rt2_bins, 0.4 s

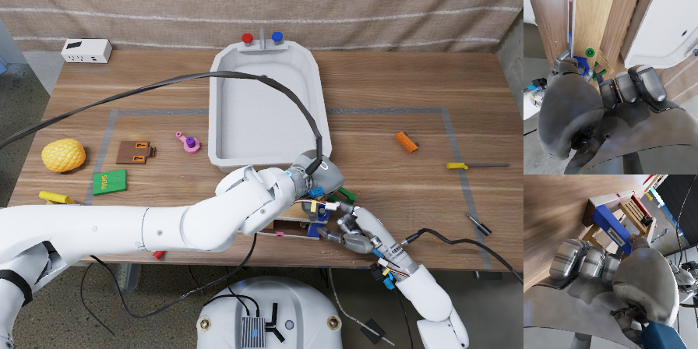R 417 -119 92, 10 96 -26, -99 10 1, 18, tips -46 -148 232, -45 -173 232, -20 -142 134, 1 -143 131, 21 -149 123. L 433 -107 166, 4 11 -99, 84 -55 -2, 47, tips -70 138 220, -69 195 221, -32 149 122, -11 150 120, 9 156 112. Camera 158 9 845, 46 1 -89, -1 -100 -1

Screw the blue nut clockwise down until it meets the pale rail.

0 128 127 128 128 128 128 255 128 128 128 128 128 128 128 128 128 128 128 128 128 128 128 125 127 125 133 121 191 123 128 128 128 128 128 128 128 128 128 128 128 128 128 128 128
